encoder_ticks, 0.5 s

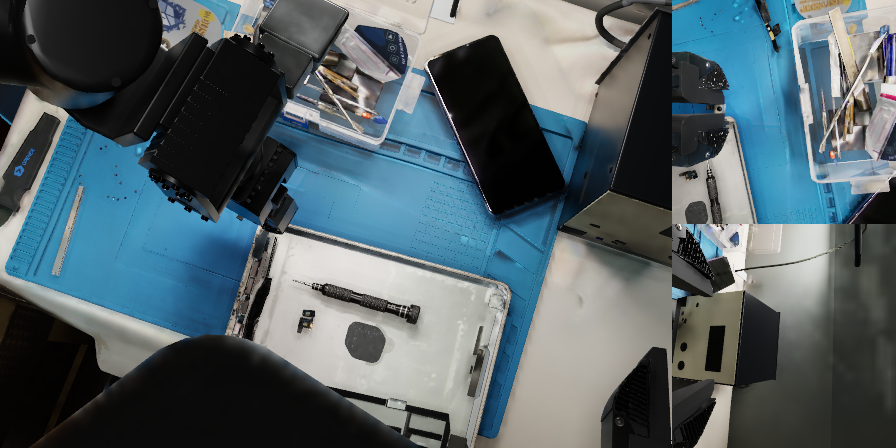R joints 72 -8 -7 -149 -7 -2 4, 268 -226 211, 95 14 -27, 15 -99 2, 82. L joints -82 50 -112 -118 144 23 65, 287 141 55, 0 1 -100, -20 -98 -1, 10. Camera 154 16 838, 17 6 -98, 31 -95 0
2866,1952,1973,348,1967,2025,2097,82,1117,2612,769,700,3690,2305,2782,10

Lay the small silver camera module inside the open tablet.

2866,1952,1973,348,1967,2025,2097,82,1111,2551,774,712,3696,2331,2787,6
